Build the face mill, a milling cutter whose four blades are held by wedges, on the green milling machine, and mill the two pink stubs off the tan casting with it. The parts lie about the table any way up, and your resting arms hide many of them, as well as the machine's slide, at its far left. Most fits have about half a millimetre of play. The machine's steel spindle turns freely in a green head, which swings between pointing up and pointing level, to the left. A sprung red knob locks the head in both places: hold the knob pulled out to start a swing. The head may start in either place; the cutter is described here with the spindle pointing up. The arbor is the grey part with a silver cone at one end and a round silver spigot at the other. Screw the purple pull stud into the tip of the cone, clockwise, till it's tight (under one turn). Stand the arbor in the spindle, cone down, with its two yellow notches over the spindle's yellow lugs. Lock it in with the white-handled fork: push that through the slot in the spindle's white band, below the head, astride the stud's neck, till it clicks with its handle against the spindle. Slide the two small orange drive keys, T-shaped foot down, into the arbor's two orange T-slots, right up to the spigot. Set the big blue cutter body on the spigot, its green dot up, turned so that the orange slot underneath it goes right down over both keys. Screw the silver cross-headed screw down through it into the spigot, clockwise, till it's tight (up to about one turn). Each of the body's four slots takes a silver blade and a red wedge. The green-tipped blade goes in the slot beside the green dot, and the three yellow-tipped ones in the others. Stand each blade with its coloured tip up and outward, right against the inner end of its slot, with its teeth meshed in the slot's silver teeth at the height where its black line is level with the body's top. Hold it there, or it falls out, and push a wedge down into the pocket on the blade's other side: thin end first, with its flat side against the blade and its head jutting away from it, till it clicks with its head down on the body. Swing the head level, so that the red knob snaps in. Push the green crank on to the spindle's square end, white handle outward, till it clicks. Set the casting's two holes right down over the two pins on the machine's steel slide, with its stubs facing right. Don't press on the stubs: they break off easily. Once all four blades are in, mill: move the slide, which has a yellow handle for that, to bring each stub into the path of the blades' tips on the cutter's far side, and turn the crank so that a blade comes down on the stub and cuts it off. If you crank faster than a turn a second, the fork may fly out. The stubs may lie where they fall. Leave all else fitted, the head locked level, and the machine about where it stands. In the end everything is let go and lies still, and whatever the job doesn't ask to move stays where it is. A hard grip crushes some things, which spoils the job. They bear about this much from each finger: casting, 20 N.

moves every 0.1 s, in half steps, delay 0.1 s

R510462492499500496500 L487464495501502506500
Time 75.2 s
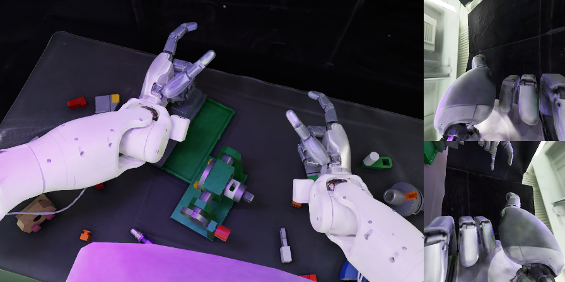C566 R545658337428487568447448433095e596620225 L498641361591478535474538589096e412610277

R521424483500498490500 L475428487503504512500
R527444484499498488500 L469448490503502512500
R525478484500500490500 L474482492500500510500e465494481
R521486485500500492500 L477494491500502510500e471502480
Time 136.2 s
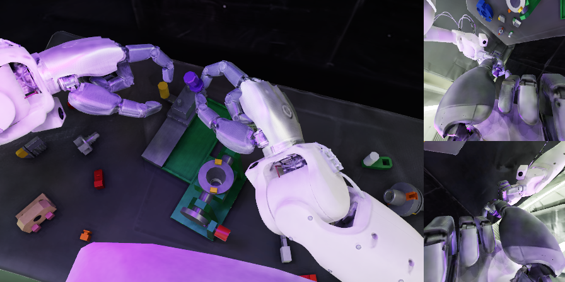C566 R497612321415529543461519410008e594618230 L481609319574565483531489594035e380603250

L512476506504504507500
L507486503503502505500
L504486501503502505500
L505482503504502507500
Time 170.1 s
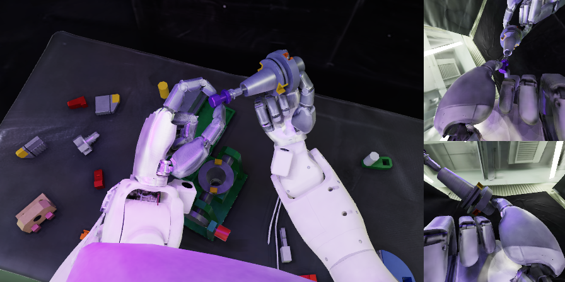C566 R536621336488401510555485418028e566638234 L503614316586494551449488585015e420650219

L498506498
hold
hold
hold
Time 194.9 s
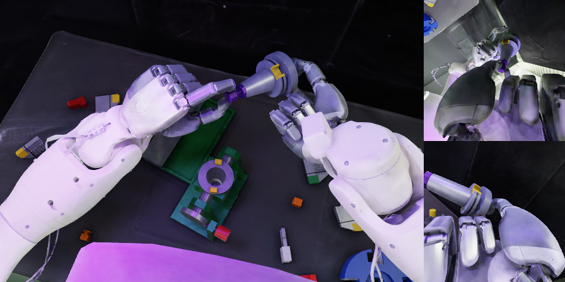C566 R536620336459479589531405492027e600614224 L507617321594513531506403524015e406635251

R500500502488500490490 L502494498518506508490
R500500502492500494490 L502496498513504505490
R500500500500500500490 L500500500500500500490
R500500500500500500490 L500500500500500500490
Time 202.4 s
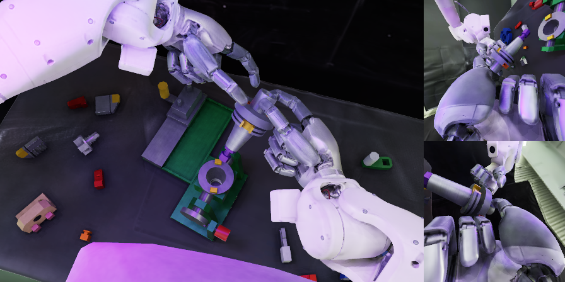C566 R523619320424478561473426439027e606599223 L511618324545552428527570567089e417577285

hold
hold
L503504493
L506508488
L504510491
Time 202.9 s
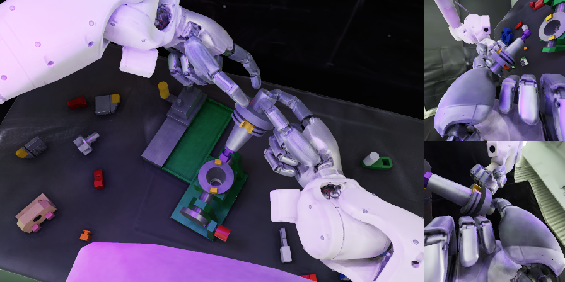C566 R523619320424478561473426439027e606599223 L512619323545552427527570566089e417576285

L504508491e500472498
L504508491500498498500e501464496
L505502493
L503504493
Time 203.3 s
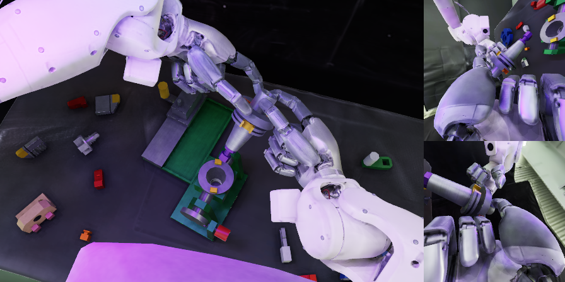C566 R523619320424478561473426439027e606599223 L513621321546551427527570566089e417573284

L502504498
L502504498e504480499
L503504495e506476499
L505500497
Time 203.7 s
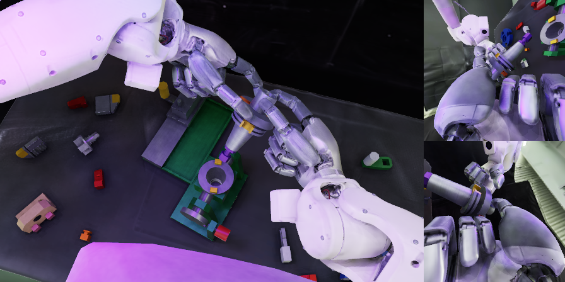C566 R523619320424478561473426439027e606599223 L513622320546551427527570566089e417571284

L503504497
L503504495
L503504495
L503504495e504484499
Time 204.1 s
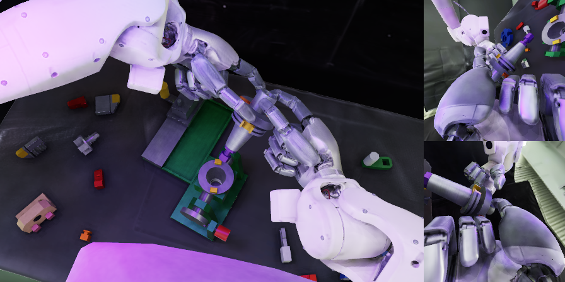C566 R523619320424478561473426439027e606599223 L514622319546551427527570566089e417570284

L503506495e506482499
L503502497
L502502498
L503502495
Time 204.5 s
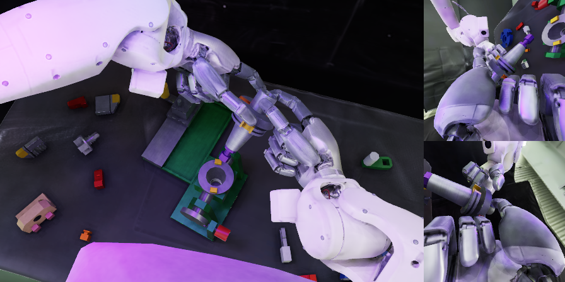C566 R523619320424478561473426439027e606599223 L514623318546551427527570566089e418568284

L503504495
L502504498
L500502500502500500460
L500500500502500500460e504490499
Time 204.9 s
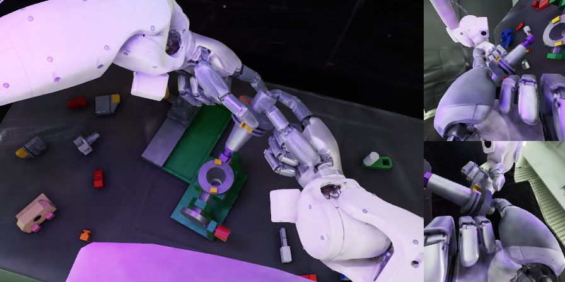C566 R523619320423478560473426439027e606599223 L515623317546552428527569567079e418568284

L500500500500500500460e504490499
L500500500500500500460
L500500500500500500460
hold
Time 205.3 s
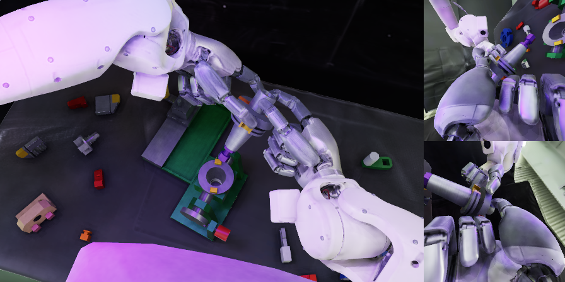C566 R523619320423478560473426439026e606599223 L515624317546552428527569567069e418567284

hold
hold
hold
R502500502500500500525
R502500502500500500525
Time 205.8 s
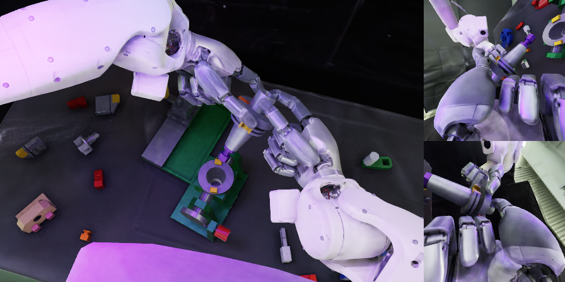C566 R523619320423478560473426439026e606599223 L515624317546552428527569567069e418567284

R500500500500500500519
R498500498
hold
hold
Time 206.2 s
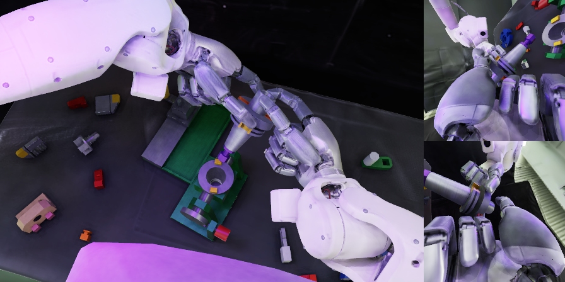C566 R523619320424478560473426439046e606599222 L515624317546552428527569567069e418567284

hold
R508504492 L497502497505498497490
R517506486 L492502492511494493490
R521506483 L488502492510494492490
R523506483 L488504492510494492490
R523508483 L490504492510494492490
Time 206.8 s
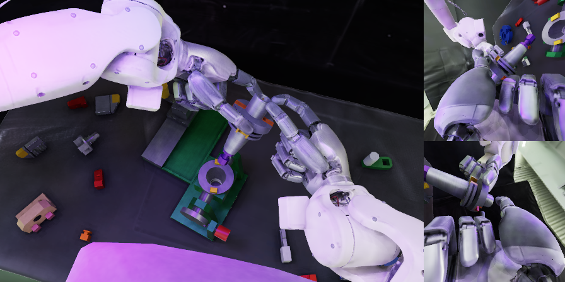C566 R527620317423478560473426439046e608598219 L514624315551554433528563573069e413567282

R514508480505498495500 L488504492512494491490
R505510476508494490500 L488504492514494491490
R503510475510492490500 L488504492514494491490
R503510475510490490500 L488504490512492491490
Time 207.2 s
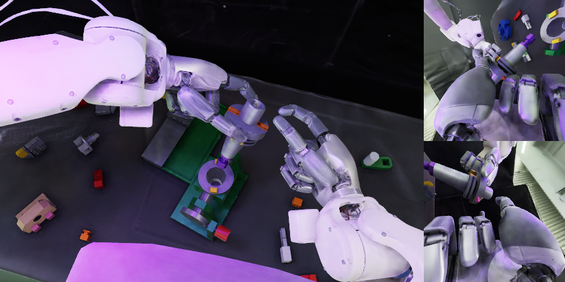C566 R529621312421479557472430435046e610597214 L511625313557557441529553580069e406568279

R502508481506494492500 L490502494508494492490
R501514487505496495500 L493502495507496494490
R501520487505496495500 L493504495507496494490
R501524485503496493500 L493504495507496494490
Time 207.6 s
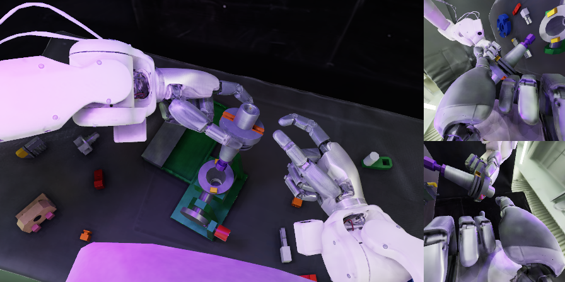C566 R529623309417480552471435430046e611597212 L510626311562558447528547584069e401569276

R501526485505496493500 L493502495509496494490
R503526487505496495500 L493502495509496494490
R501524487505496495500 L493504495507496496490
R501524487505496495500 L493504495507496494490
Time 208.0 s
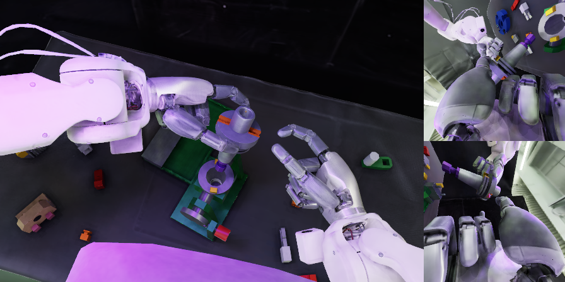C566 R530629306414483549470439427046e611598211 L508627310567558453528539588069e397571274

R502520489503496495500 L495502495505498495490
R500520492503496495500 L495502495505498497490
R500524492 L493502495507496496490
R500526490503496497500e498520492 L493502495509496494490
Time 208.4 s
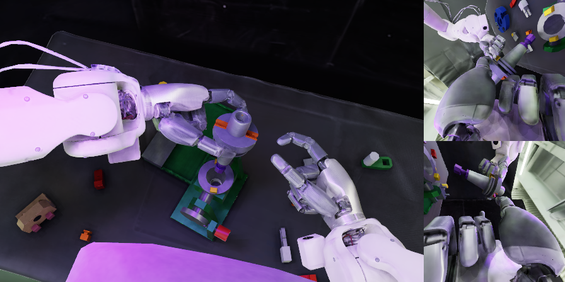C566 R530634303412485546470442424046e611599211 L507627309569558457527534590069e395572272

R500526490503496495500e498520490 L493502495509496494490
R502528489501498496500 L493504495507496494490
R500526490503496497500 L493504495507496494490
R500526490503496497500 L493502495507496496490
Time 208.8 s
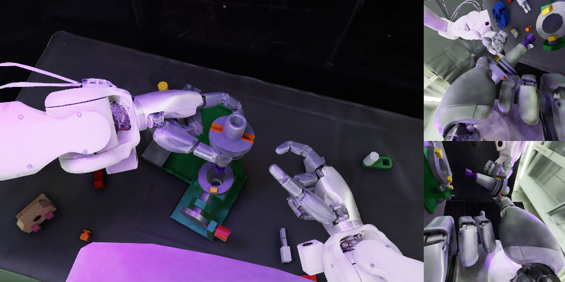C566 R530640301411486543471445422046e610602210 L506628307573557463526527593069e392573270

R500522492503498497500 L495502497505498497490
R499516494 L496502499503498497490
R499506496 L492504494509496494490
Re499512488 L490506490514494491490
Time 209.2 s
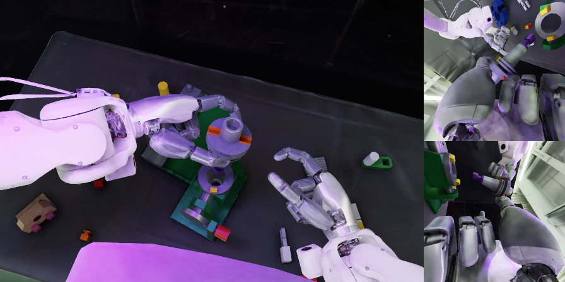C566 R530644300410487542471447420046e610604210 L505628306576557467525522594069e390574269

Re499514486 L488506490512492489490
L490506490512494491490
L492504494509496494490
L495506497505496497490
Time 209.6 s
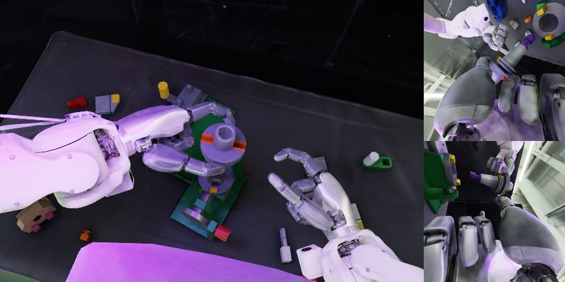C566 R530644300410487542471447420046e610605208 L503630304581554476521511597069e387577266

L495510497503498497490
L495510497503498497490
L496508499
Re500512490 L497508497503498497490
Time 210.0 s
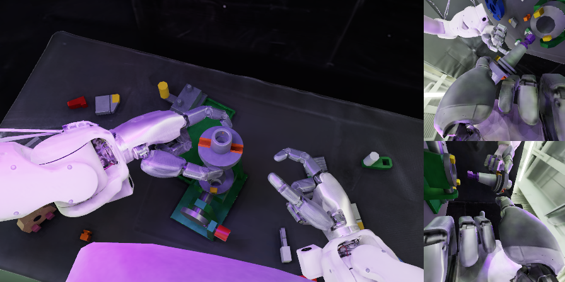C566 R530644300410487542471447420046e610605208 L502631304582553479520508598069e387578265

Re499512488 L498506498
L498506498503500497490
L498506498
L497508497502498500490
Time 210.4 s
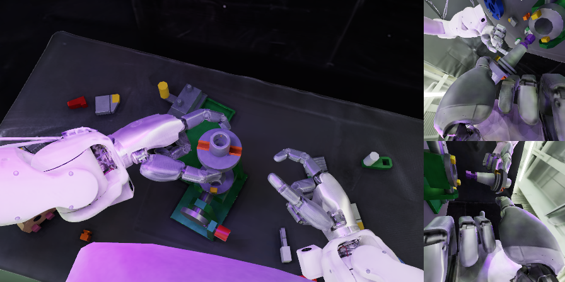C566 R530644300410487542471447421046e610606207 L501633303583552481520505598069e387579265

L498506498504498499490
L496506499503498497490
L498506498
L498508498503498497490
